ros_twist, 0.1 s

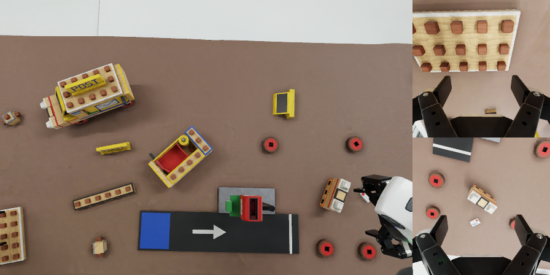R 383 -344 291, 1 0 -100, 98 19 1, 87. L 310 580 62, 6 -26 -96, 99 15 1, 84. Camera 450 10 878, 15 -2 -99, 0 -100 2

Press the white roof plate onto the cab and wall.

right_twist: {linear: {x: 0.000, y: 0.000, z: 0.000}, angular: {x: 0.00, y: 0.00, z: 0.00}}
right_gripper: {position: 0.088}
left_twist: {linear: {x: 0.002, y: -0.001, z: -0.006}, angular: {x: -0.02, y: 0.01, z: -0.02}}
left_gripper: {position: 0.084}
